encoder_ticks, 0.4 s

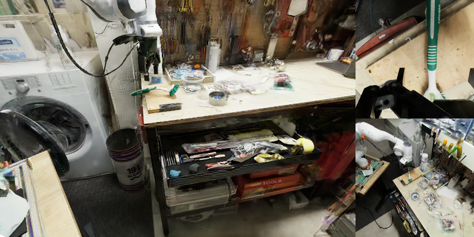R joints 2 14 9 -106 -3 120 73, 612 103 103, 0 -2 -100, 88 48 -1, 88. Camera 219 -509 356, 55 63 -55, 74 -67 -2
2069,2206,2147,847,2009,3411,2874,88

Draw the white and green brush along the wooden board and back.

2066,2191,2149,900,2025,3342,2861,89
